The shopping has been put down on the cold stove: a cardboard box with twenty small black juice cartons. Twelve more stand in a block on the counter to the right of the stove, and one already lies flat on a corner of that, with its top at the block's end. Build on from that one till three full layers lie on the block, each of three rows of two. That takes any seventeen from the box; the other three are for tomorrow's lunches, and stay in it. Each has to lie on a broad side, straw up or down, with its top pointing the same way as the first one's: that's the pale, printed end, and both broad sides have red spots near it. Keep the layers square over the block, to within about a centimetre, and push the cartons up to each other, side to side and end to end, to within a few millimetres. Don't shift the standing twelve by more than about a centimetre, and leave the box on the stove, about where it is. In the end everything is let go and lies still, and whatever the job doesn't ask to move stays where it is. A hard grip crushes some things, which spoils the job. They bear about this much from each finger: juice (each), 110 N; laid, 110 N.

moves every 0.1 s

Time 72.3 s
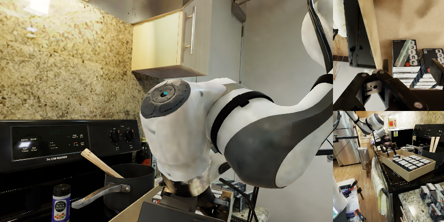C501 R523561367526576560408501540064e612453331

R500494507503498499500
R500496507503497499500
R501497505502498499500
R501498503
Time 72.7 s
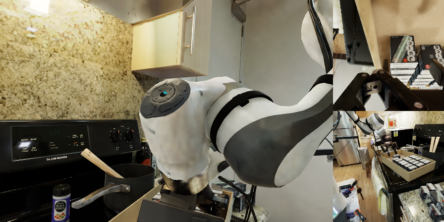C501 R523560369526574562408500539064e612453331

R502499501
hold
hold
hold
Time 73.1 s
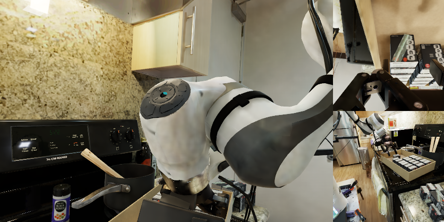C501 R523560369526574562408500538064e612453331

hold
hold
hold
hold
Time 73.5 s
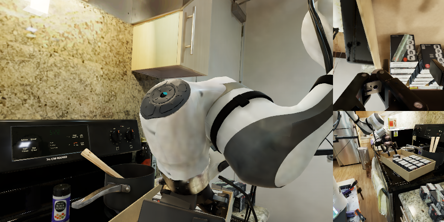C501 R523560369526574562407501538064e612453331

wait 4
R502502501
R504505503
R504507505
R503508506
R501509507
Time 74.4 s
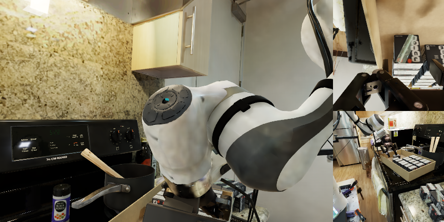C501 R525562370527573562408502538064e612453331

R500510507
R499511507
R499511508
R501515510
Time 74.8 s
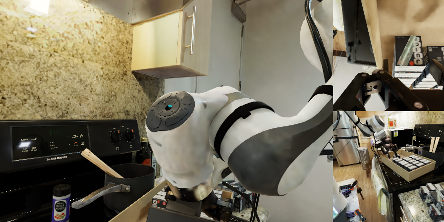C501 R526564372527573562407502538064e612453332

R502519513
R502520514
R501519514
R497515510500501503500
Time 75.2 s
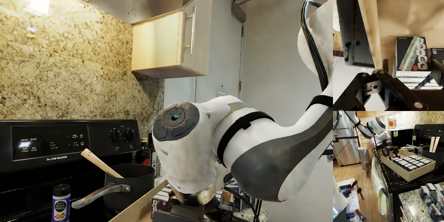C501 R528567375527573563407502537064e612453332

R494512507500501503500
R492508503
R491507500
R491505498
R491504497
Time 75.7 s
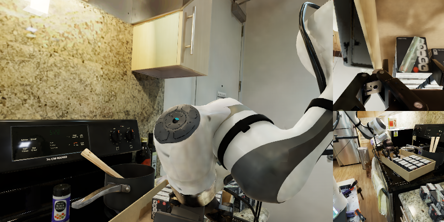C501 R528568376527573563407502537064e612453333

R491504497500501503473
R491504497500501503473
R491504497500501503477
R492504497500501502486
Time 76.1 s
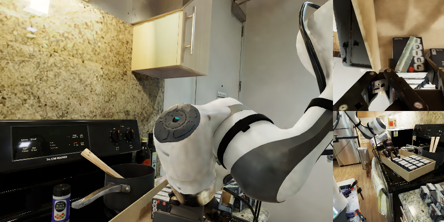C501 R528568376526574563407502537049e612453333

R493504497500501502489
R493504497500501502489
R493504497500501502489
R493504497
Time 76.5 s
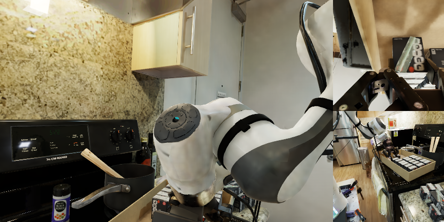C501 R527568376526573563407500537049e611453333

R494504498
R495505500
R496505500
R491496496500500501490
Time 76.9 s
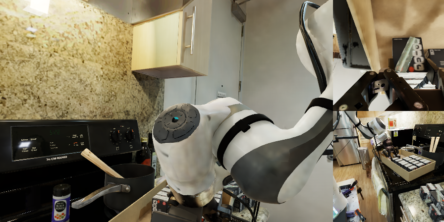C501 R527568375525574563407500538049e611454332

R485487492500500503490
R485473489498500503490
R490460490496501503490
R497444494487503506490
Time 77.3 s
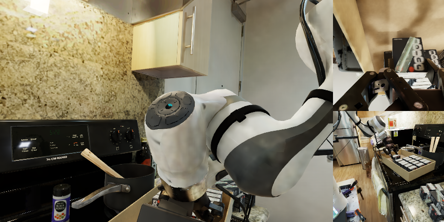C501 R520564371521577561408495538049e612453332

R505430499479504508490
R515421519465505514490
R523418538455506521490
R532431558451507525490
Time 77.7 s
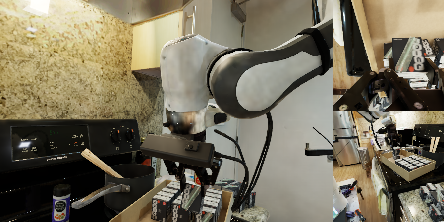C501 R520548373516592536411498546049e623451332

R537446570452508528490
R540469574456508527490
R538486574459507526490
R535498570465506524490
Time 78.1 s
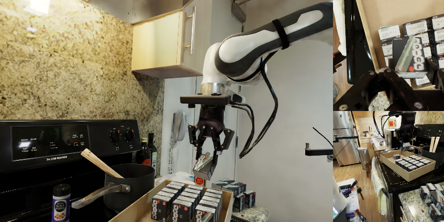C501 R531536398491599489418500558049e634450336

R532503568469506523490
R529509565474505522490
R526513563478504521490
R523519556482503520490
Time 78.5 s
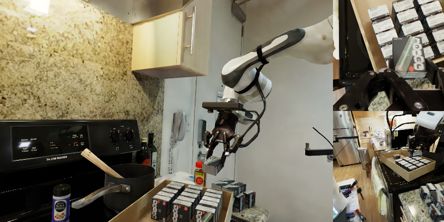C501 R543542422467586462425500566049e626452347

R521522551485502519490
R517523541489501516490
R514522534491500515490
R511520527493499513490
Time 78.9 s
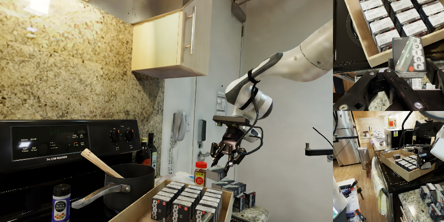C501 R550553436454576455429499570049e617457359

R510519522495499513490
R512522521496499512490
R514525520496499512490
R511519515497498510490
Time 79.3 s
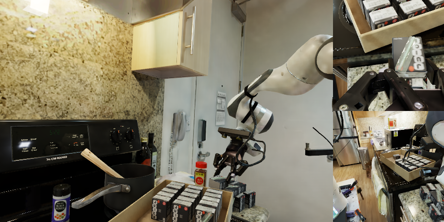C501 R554564442448571452430497571049e612463368

R508511511498498508490
R502498506499498507490
R497488502499498506490
R496482500500498506490
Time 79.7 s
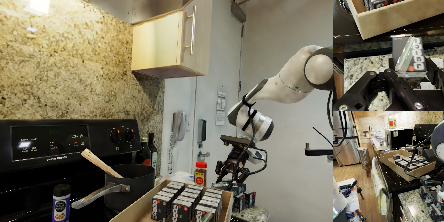C501 R556571445448570452430497571049e610466373

R496480499500498506490
R497480498499498506490
R497481497499498506490
R499484498500499505490
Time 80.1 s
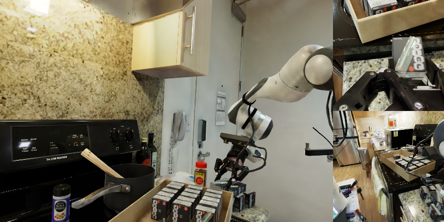C501 R555568445446568450429495570049e610466373

R501489499500499504490
R501493498
R501496497
R500498498
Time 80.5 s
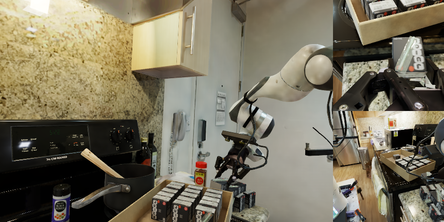C501 R556566445445567450428493570049e610466373

R500499498
R500500498
R500500498
R500501498
R500501498
R500501498
R500501498
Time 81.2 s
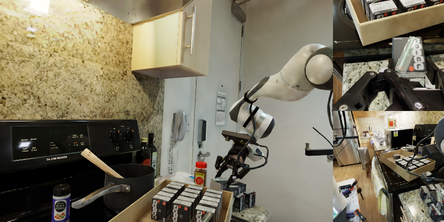C501 R556566445445566450428493570049e610466373

hold
hold
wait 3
R500509501
R501518502
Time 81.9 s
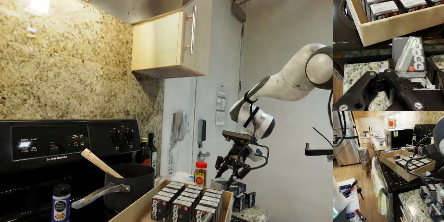C501 R556566444444566449429493570049e610466373

R502525505
R504530508
R506529513
R508527516
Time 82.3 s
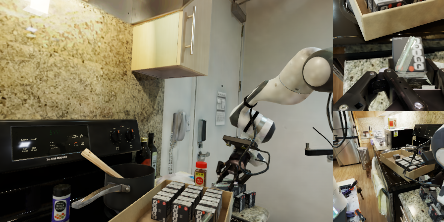C501 R557571444445566449429494570049e609467374

R509521518
R510516520
R507511520
R505508519
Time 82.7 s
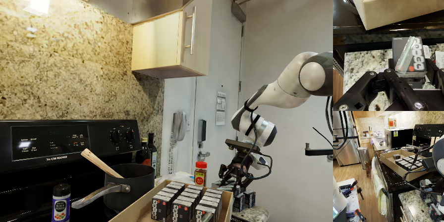C501 R560575446444566450429493570049e609469376

R502506515
R500506512
R500506510
R500506509
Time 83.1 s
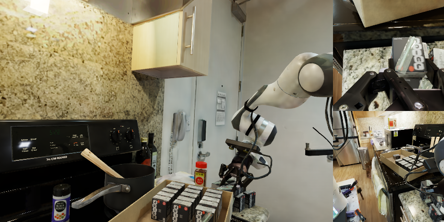C501 R561575448444567451429493570049e609470377

R500506509
R500505508
R500504505
R500503504
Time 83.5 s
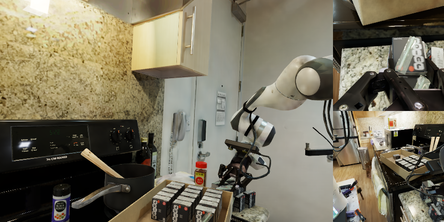C501 R560575449444566450429493570049e609471379

R501503503
R502503503
R502503502
R502503501
R502503501
R502503501
R502503501
R502503501
R502503501
R502503501
R502503501
R502503501
R502502501504501496490
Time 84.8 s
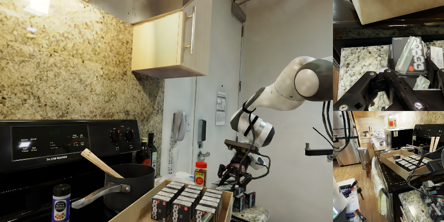C501 R560575449444566449428493569049e608472379

R501501500507501493490
R501500499509501490490
R501498494509501488490
R501496491507501490490
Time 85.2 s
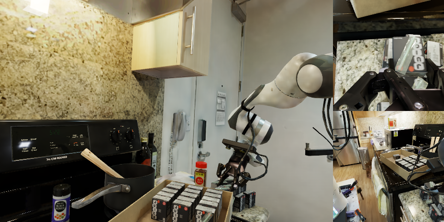C501 R560576451448572454428492569049e608470377

R501495490504501493490
R501494489502501496490
R501494489
R501494489
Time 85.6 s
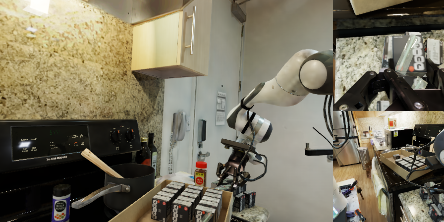C501 R560576452450576458429492570048e608468375

R501494488
R501494488
R500494489
R500494490
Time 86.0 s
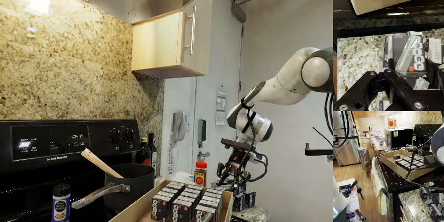C501 R560576451452577459429493570048e608467373

R499494491
R498495494
R498495498
R498495501
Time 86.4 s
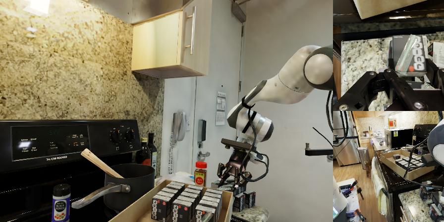C501 R560576449452577458429494570048e609466372

R499496502
R499497501
hold
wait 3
R500497501
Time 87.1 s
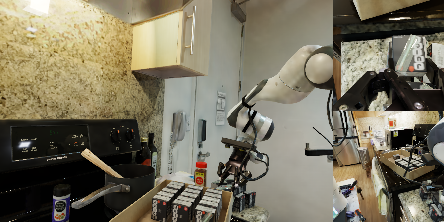C501 R560575449452577458429493570048e609466372

R500494501
R500493503
R501494505
R502496507
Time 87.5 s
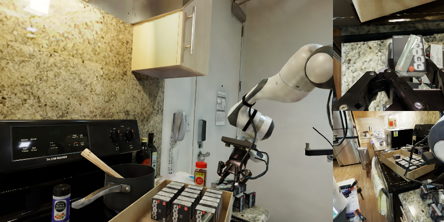C501 R560573449451577458429493570048e609466371

R502499507
R503501507
R502502507
R502503506
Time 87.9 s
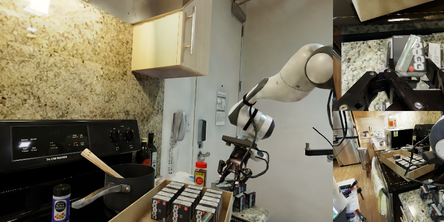C501 R561573450451577458429493570048e610466372

R501504506
R501505506
R500505505
R500505505
R500505505
R500505505
R500505505
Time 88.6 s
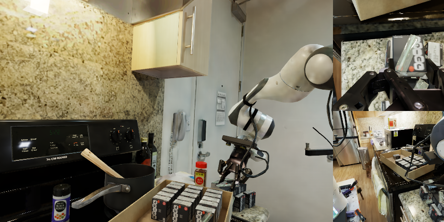C501 R561573450451577458429493570048e609466372

R500504504
R500503503
R500502503
R500501502
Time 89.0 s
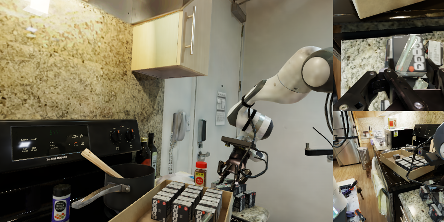C501 R561574451452577457429494570048e609467373

hold
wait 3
R501500502
R501500502
R501500502
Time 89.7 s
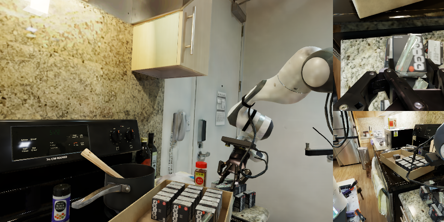C501 R561574451452577457429494570048e609467374

R501500501501500500516
R500500501501499500516
R499500500500499500515
R499501498500499500506
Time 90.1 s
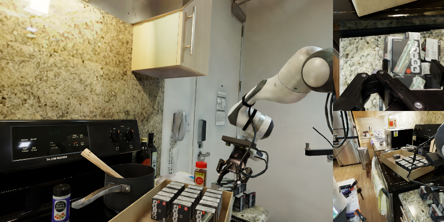C501 R561573452451577458429493570064e609467374

R499502496
R499503496
R499503496
R500502497
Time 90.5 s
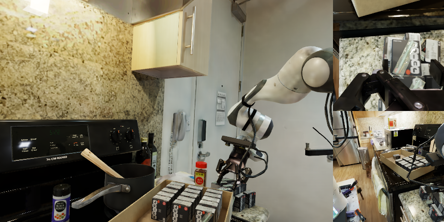C501 R561573452452577458428493570064e609467374

R501502497
R501501498
R501500498
R500490499
R499481500501500501500
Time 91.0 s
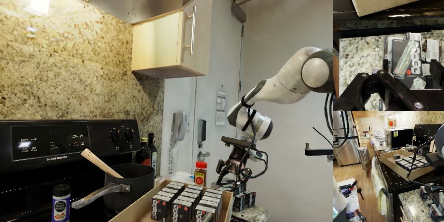C501 R561574452452577458428493569064e609467374

R499474499
R500469499
R498464492500500498500
R497462487501500495500
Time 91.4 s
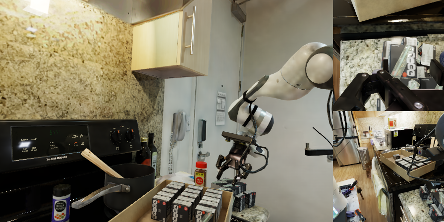C501 R560568452452577459427492568064e610465371

R485458475504499490500
R475455464507498486500
R461457449511497482500
R452461438514496480500
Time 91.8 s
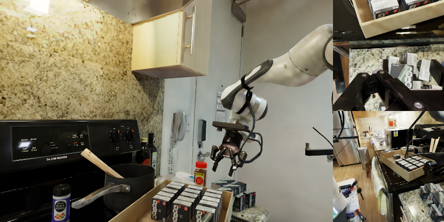C501 R553557443467587463423498564064e613459361

R448470429517495479500
R447477425519494480500
R449486423522493481500
R452492424523493482500
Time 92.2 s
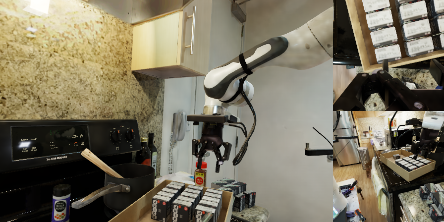C501 R536550421491597479417504556064e618454348

R455498427526493482493
R457502430527492483493
R458508433530492483500
R458512435533492484500
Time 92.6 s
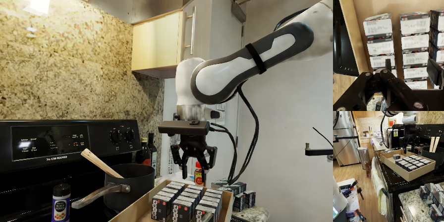C501 R522551398512599509412506547057e617453340

R461517442536492484500
R463522448538492484500
R472527464537494485500
R478529479536495487500
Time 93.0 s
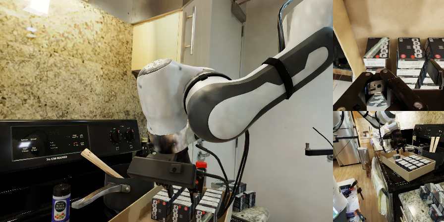C501 R513557381523585548408503539057e609455335

R485523497528498491500
R490517507521499494500
R494507511512501498500
R496499510507502499500
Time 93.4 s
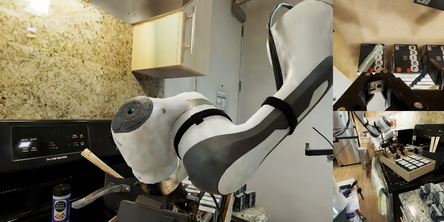C501 R511565380526572565407502536057e599458333

R497494506504502500500
R497493504502502501500
R497494502
R498495502
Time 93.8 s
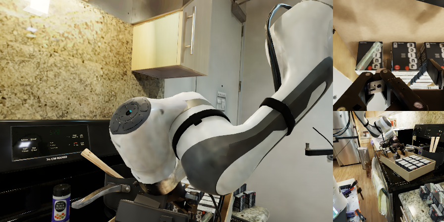C501 R511563381526571566407501536057e599459333

R498497502
R499498501
hold
hold
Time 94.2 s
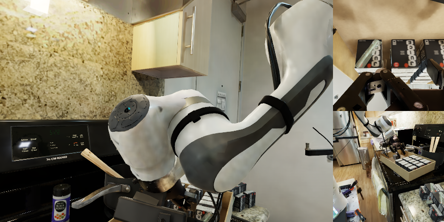C501 R510563381526570566407500537057e599459333

hold
hold
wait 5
R501506501
R502512503
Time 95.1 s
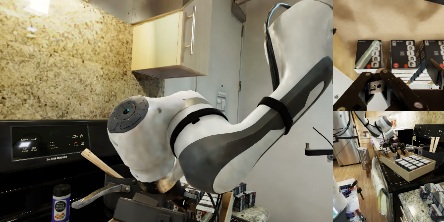C501 R510563381527570566407500538057e598459332

R502517505
R503520507
R503519508
R503518509
